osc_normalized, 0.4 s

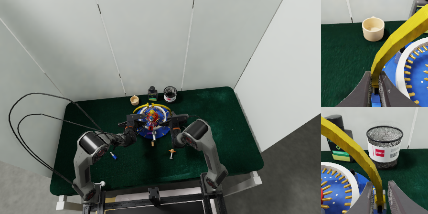R 397 -140 102, 96 5 -28, 5 -100 1, 17. L 394 95 98, 86 1 -50, -1 -100 -2, 8. Camera -141 -42 1051, 53 -3 -85, -8 -100 -1

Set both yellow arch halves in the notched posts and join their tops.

[0.001, 0.003, -0.002, -0.004, 0.004, -0.001, 0.79, 0.000, 0.000, 0.000, 0.000, 0.000, 0.000, 1.00]
